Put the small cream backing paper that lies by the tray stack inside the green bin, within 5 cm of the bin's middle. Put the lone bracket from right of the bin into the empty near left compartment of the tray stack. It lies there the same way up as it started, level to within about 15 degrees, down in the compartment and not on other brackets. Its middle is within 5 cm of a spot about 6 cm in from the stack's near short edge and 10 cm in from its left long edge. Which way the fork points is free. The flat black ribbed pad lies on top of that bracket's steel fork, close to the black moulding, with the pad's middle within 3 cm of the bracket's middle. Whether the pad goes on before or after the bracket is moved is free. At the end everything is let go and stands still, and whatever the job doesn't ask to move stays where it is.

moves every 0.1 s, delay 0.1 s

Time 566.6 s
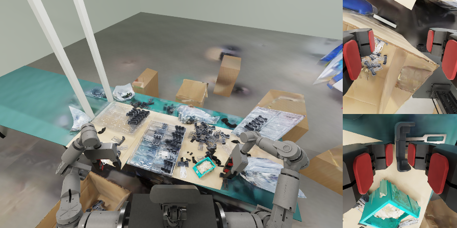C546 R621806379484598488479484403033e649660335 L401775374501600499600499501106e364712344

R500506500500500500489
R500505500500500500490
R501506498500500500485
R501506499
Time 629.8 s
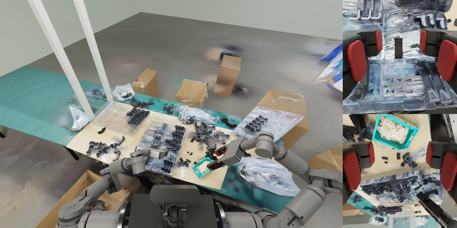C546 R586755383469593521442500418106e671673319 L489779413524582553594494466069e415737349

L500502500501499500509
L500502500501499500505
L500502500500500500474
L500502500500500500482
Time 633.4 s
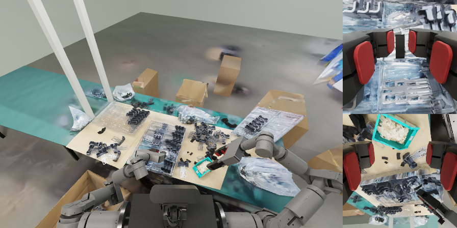C546 R586755383469593521442500418106e671673319 L489787414525579556594494467018e418751338

L500502501501500500515
L500503501e503506494
L500502501e504505494
L500502501500500500507
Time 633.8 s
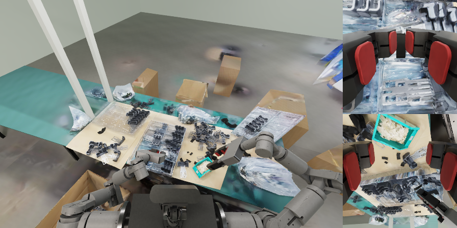C546 R586755383469593521442500418106e671673319 L489788414525579556594494467025e419752337

L500502500500500500511
L500503500
hold
L500501501500500500514
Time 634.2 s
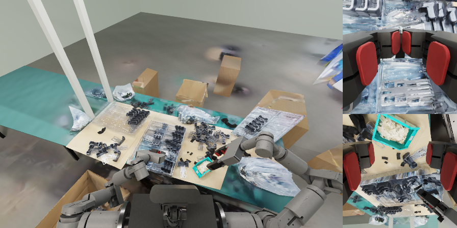C546 R586755383469593521442500418106e671673319 L489789414525579556594494467042e419752336

L501502501
L501503501
L500502501500500500514
L500502500e503504495
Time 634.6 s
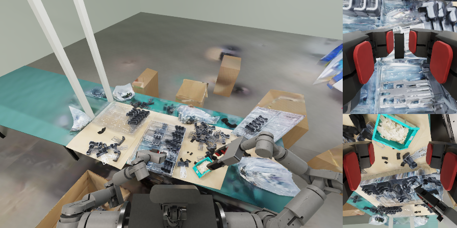C546 R586755383469593521442500418106e671673319 L490789414525579556594494467040e419753336

L500502500e503504495
L500502501500500500516
L501502501
L501502501
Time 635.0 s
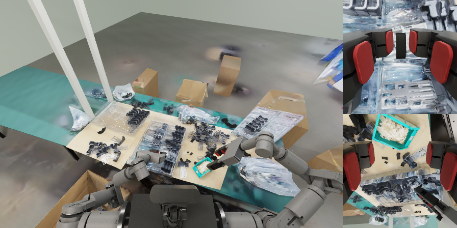C546 R586755383469593521442500418106e671673319 L489790415525579556594494467019e419754335

L500502501500500500515
L500502501
L501502501
L501502502500500500513
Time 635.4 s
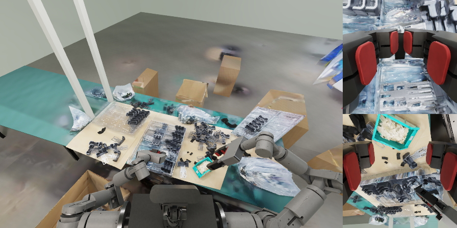C546 R586755383469593521442500418106e671673319 L490791415525579556594494467038e419754335

L500502501500500500508
L500502501
L501502501500500500515
L501502501500500500509
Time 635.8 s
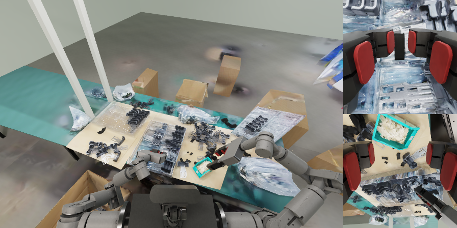C546 R586755383469593521442500418106e671673319 L490792416525579556594494467041e419754334

L501502502
L501502502500500500512
L500502501500500500512
L500502501
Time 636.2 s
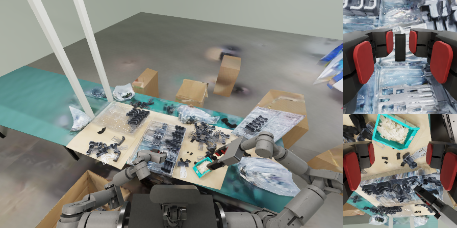C546 R586755383469593521442500418106e671673319 L491792416525579556594494467024e419754334

L501502501500500500510
L501502501500500500512
hold
L500500501500500500514
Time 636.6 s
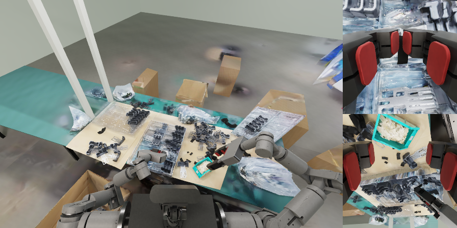C546 R586755383469593521442500418106e671673319 L490792417525578557594494467035e419754334

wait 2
L500500500
hold
L500499499
L499499499
L499499499
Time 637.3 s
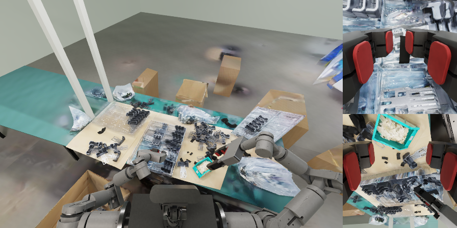C546 R586755383469593521442500418106e671673319 L490792418525578557594494467035e419754334

L499498499
hold
hold
hold
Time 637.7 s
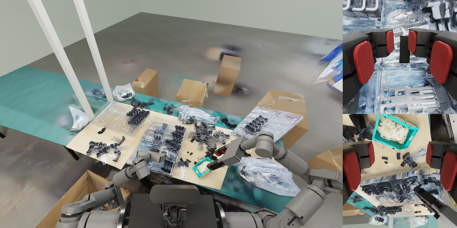C546 R586755383469593521442500418106e671673319 L490792417525579557594494467041e419754334

hold
hold
L500501500500500500519
hold
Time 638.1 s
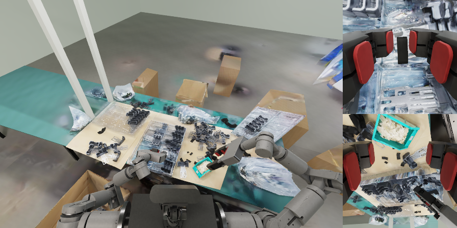C546 R586755383469593521442500418106e671673319 L490792417525579557594493467036e419754334

hold
L500500500500500500519
hold
hold
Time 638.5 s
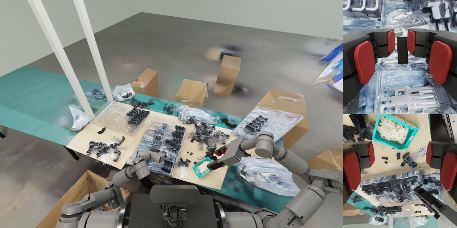C546 R586755383469593521442500418106e671673319 L490792417525579557594493467018e419754334

L500500500500500500508
hold
hold
L500500500500500500515
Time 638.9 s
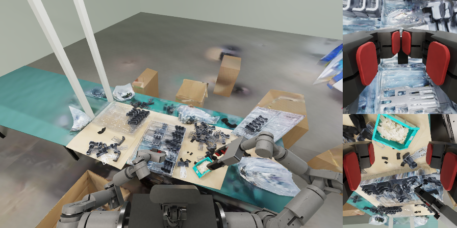C546 R586755383469593521442500418106e671673319 L490792417525579557594493467042e419754334

hold
hold
L500500500500500500515
hold
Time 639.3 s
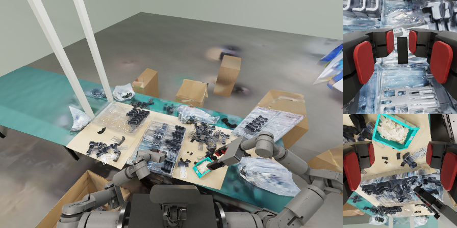C546 R586755383469593521442500418106e671673319 L490792417525579557594493467041e419754334

hold
L500500500500500500511
L500499500500500500512
hold
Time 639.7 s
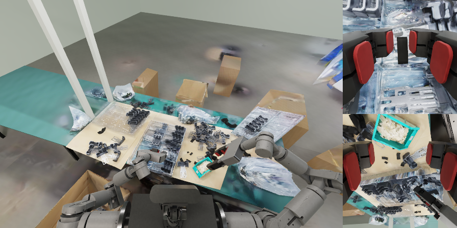C546 R586755383469593521442500418106e671673319 L490792417525579557594493467030e419754334

L501500500500500500508
L500500500500500500514
hold
L500500500500500500507
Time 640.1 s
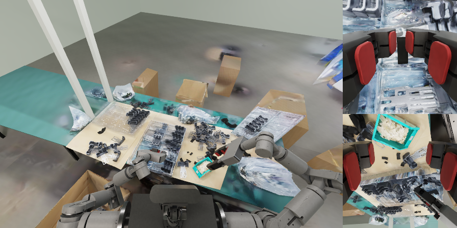C546 R586755383469593521442500418106e671673319 L490792417525579557594493467024e419754334

L500500500500500500512
hold
hold
L500500500500500500519
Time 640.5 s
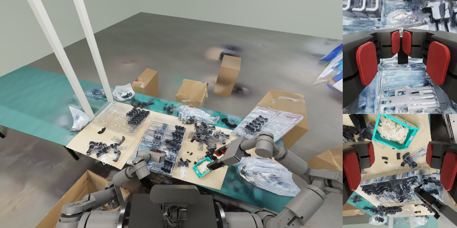C546 R586755383469593521442500418106e671673319 L490792417525579557594493467042e419754334

hold
hold
L500500500500500500521
hold
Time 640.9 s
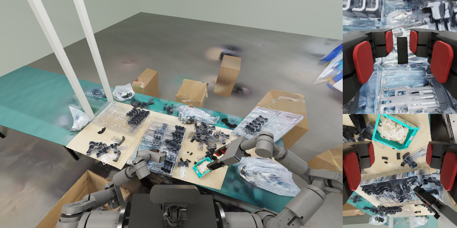C546 R586755383469593521442500418106e671673319 L490792417525579557594493467036e419754334

hold
L500500500500500500507
hold
hold
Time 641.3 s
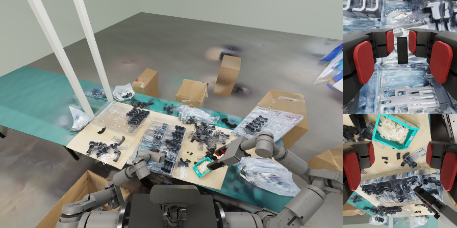C546 R586755383469593521442500418106e671673319 L490792417525578557594493467023e419754334

L500500500500500500512
L500500500500500500512
hold
L500500500500500500507
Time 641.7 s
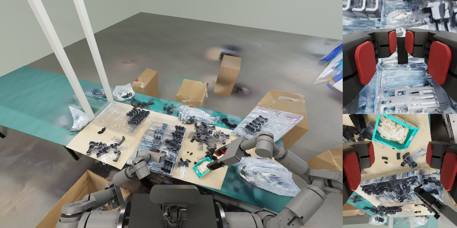C546 R586755383469593521442500418106e671673319 L490792417525578557594493467025e419754334

L500500500500500500512
hold
L500500500500500500505
L500500500500500500515
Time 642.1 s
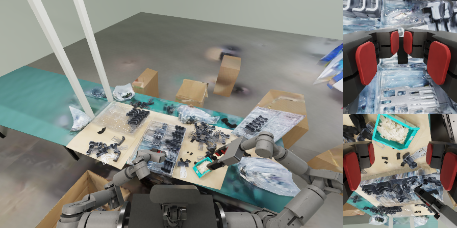C546 R586755383469593521442500418106e671673319 L490792417525578557594493467042e419754334

hold
hold
L500500500500500500514
hold
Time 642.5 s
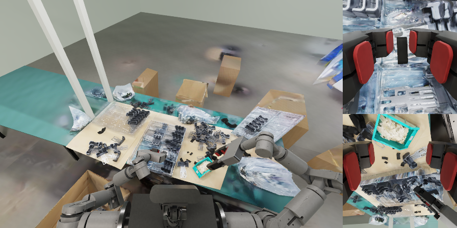C546 R586755383469593521442500418106e671673319 L490792417525578557594493467040e419754334

hold
L500500500500500500512
L500500500500500500512
hold
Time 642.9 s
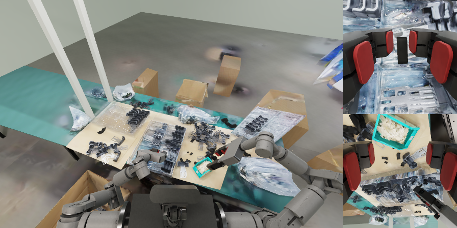C546 R586755383469593521442500418106e671673319 L490792417525578557594493467034e419754334

L500500500500500500506
L500500500500500500519
hold
L501500500500500500505
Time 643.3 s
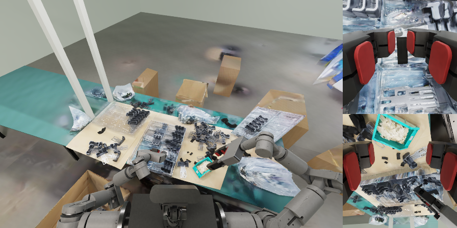C546 R586755383469593521442500418106e671673319 L490792417525578557594493467017e419754334

L500500500500500500518
hold
hold
L500501500500500500519
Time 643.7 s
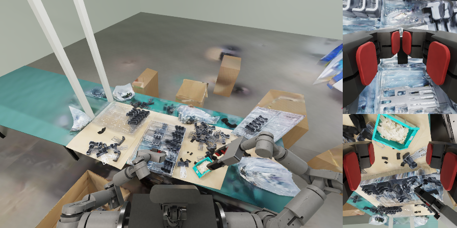C546 R586755383469593521442500418106e671673319 L490792417525578557594493467042e419754334

hold
hold
L500500500500500500518
hold
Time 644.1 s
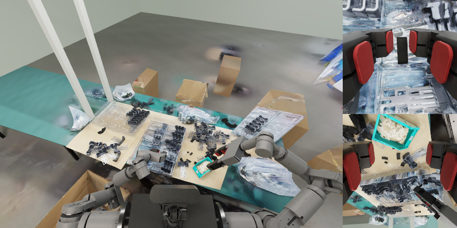C546 R586755383469593521442500418106e671673319 L490792417525578557594493467035e419754334

L500500500500500500505
L500500500500500500516
hold
hold
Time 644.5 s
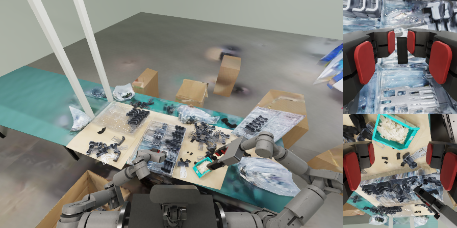C546 R586755383469593521442500418106e671673319 L490792417525578557594493467016e419754334

L500500500500500500519
hold
hold
L501500500500500500513
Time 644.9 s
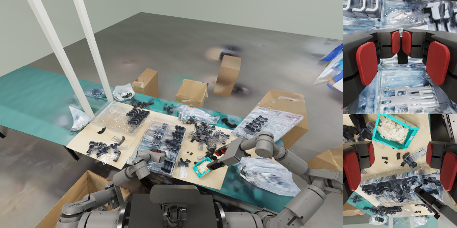C546 R586755383469593521442500418106e671673319 L490792417525578557594493467042e419754334

hold
hold
L500500500500500500514
L500500500500500500509
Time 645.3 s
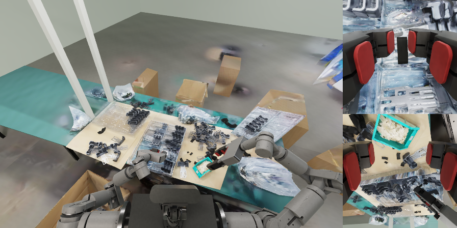C546 R586755383469593521442500418106e671673319 L490792417525579557594493467041e419754334

hold
L500500500500500500507
L500500500500500500514
hold
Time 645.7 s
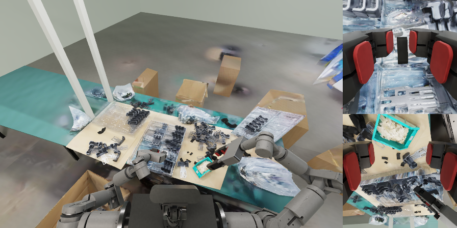C546 R586755383469593521442500418106e671673319 L490792417525579557594493467037e419754334

hold
L500500500500500500515
hold
hold
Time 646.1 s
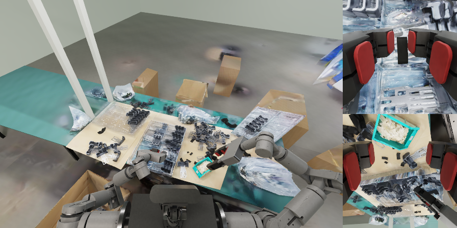C546 R586755383469593521442500418106e671673319 L490792417525579557594493467015e419754334

L500500500500500500513
hold
hold
L500500500500500500514
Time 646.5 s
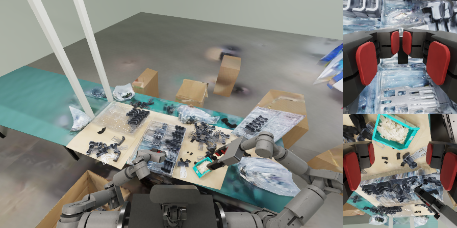C546 R586755383469593521442500418106e671673319 L490792417525579557594493467040e419754334

hold
hold
L500500500500500500514
hold
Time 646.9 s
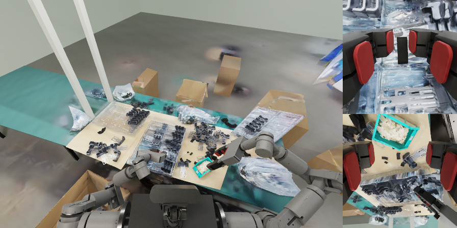C546 R586755383469593521442500418106e671673319 L490792417525579557594493467040e419754334

hold
L500500500500500500516
hold
hold
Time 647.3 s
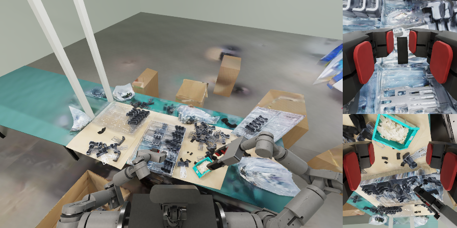C546 R586755383469593521442500418106e671673319 L490792417525579557594493467022e419754334

L500500500500500500512
L500500500500500500510
hold
L500500500500500500507
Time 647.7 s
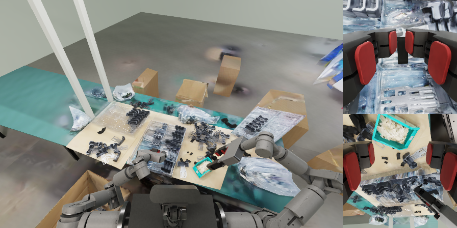C546 R586755383469593521442500418106e671673319 L490792417525579557594493467026e419754334

L500500500500500500513
hold
L500500500500500500507
L500500500500500500514
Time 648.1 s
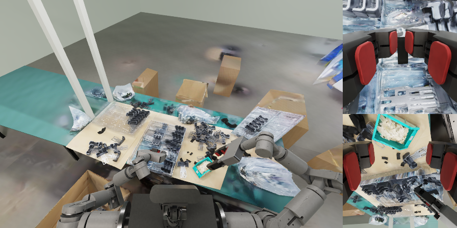C546 R586755383469593521442500418106e671673319 L490792417525579557594493467042e419754334

hold
L500500500500500500507
L500500500500500500513
hold
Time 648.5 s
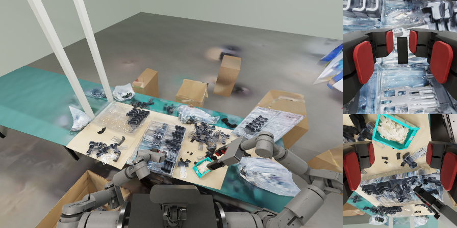C546 R586755383469593521442500418106e671673319 L490792417525579557594493467034e419754334

L500500500500500500506
L500500500500500500518
hold
L500500500500500500505
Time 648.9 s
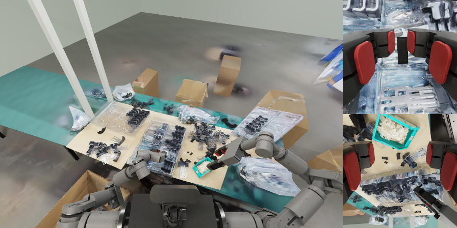C546 R586755383469593521442500418106e671673319 L490792417525579557594493467016e419754334

L500500500500500500520
hold
L500500500500500500505
L500500500500500500517
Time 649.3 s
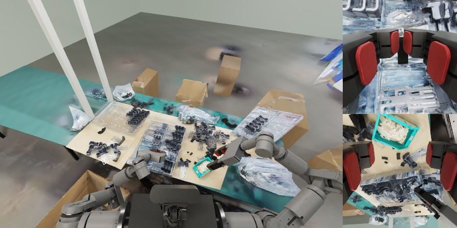C546 R586755383469593521442500418106e671673319 L490792417525579557594493467042e419754334

hold
hold
L500500500500500500518
hold
